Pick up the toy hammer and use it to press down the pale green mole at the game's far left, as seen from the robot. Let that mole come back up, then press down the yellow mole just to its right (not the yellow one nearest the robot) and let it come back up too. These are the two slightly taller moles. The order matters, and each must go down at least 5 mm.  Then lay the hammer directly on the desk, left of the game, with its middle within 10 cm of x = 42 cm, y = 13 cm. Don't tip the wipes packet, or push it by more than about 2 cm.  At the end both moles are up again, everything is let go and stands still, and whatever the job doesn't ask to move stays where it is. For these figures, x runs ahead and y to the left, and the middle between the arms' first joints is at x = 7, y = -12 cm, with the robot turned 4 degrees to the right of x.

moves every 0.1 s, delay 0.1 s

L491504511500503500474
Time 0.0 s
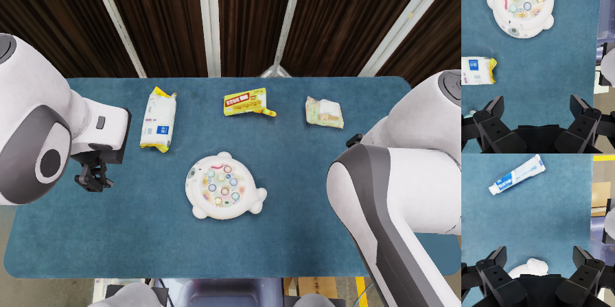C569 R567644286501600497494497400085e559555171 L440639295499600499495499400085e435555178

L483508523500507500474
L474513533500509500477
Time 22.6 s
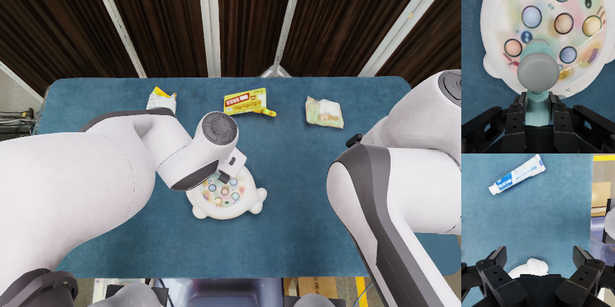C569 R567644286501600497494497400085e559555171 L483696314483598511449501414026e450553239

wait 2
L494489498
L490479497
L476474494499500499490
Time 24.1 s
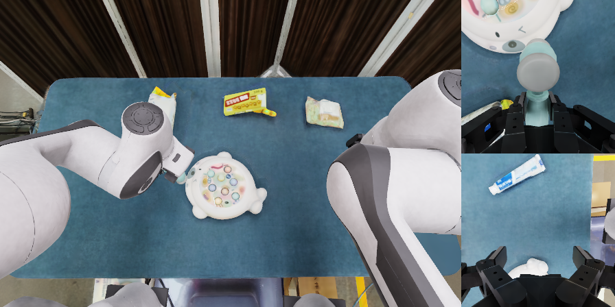C569 R567644286501600497494497400085e559555171 L452688310487599506450499414026e437548224

L456509479498501492490
L462518481498500492490
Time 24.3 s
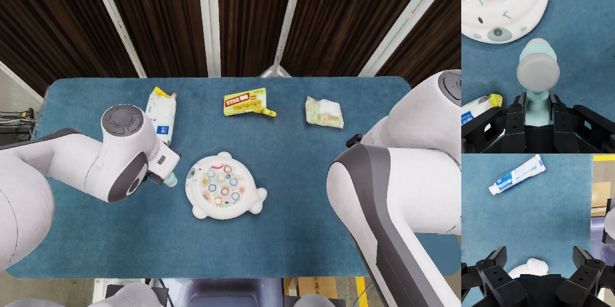C569 R567644286501600497494497400085e559555171 L445690308490599504449498414026e435548223

L469526483499500492490
L475532486499500493490
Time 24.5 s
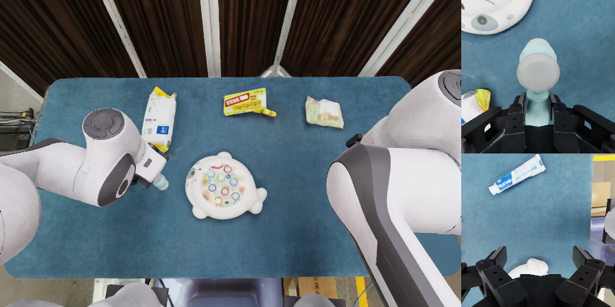C569 R567644286501600497494497400085e559555171 L439692306493600503449499414026e434548224

L482529489498501495490
L488530492498501496490
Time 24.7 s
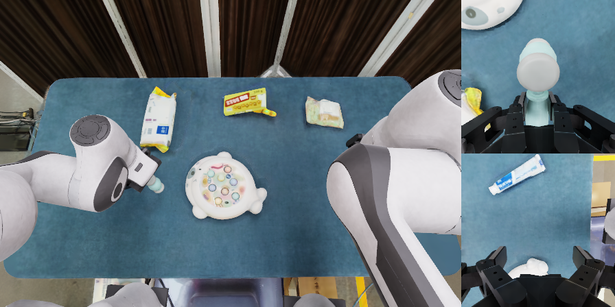C569 R567644286501600497494497400085e559555171 L435696305496600503450500414026e434548226

L493528495498501497490
L496526497499500497490
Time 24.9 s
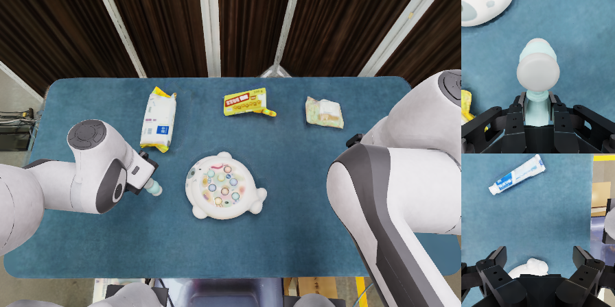C569 R567644286501600497494497400085e559555171 L433700303498600502450500414026e435549230

L497523498
L499518499499501498490
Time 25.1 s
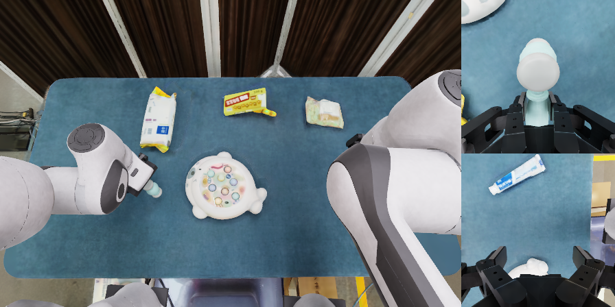C569 R567644286501600497494497400085e559555171 L432703303499600501450500413026e436550234

L501515500
L502512501
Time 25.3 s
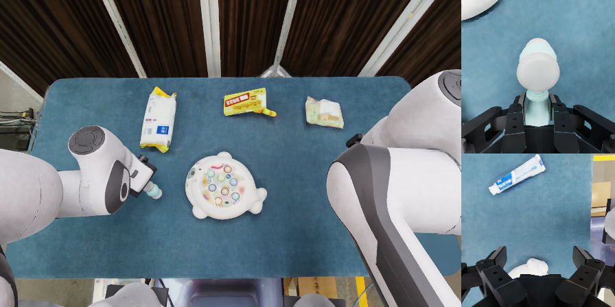C569 R567644286501600497494497400085e559555171 L432706302499600500450500413026e437551238

L501512501
L500512501
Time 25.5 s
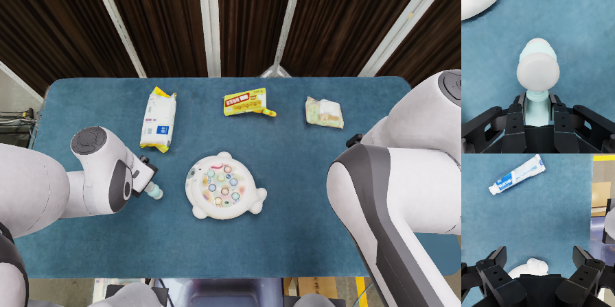C569 R567644286501600497494497400085e559555171 L432707303500600500450500414026e438552240

L499510500
L498509500
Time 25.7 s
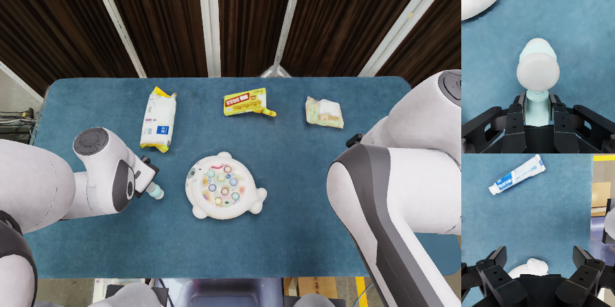C569 R567644286501600497494497400085e559555171 L433709303500600500449500414026e439552241

L497508500
L497506500
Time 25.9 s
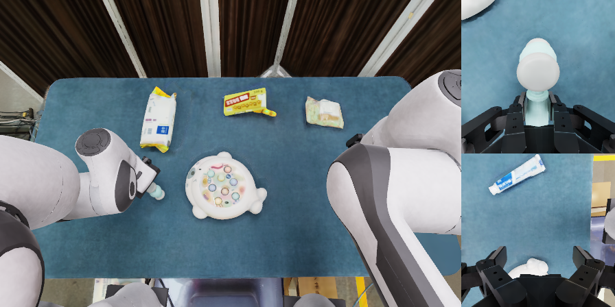C569 R567644286501600497494497400085e559555171 L433710303500600500449500414026e440553243

L497504500
L497503500
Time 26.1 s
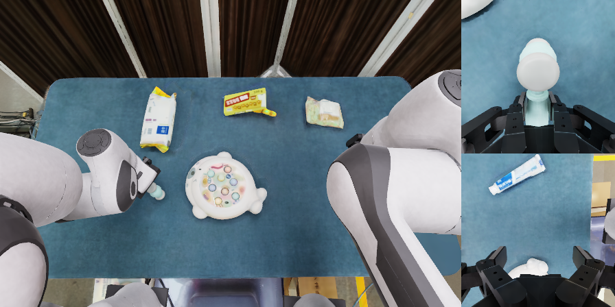C569 R567644286501600497494497400085e559555171 L433710303500600500449500414026e440553244

L497502500
L497502500
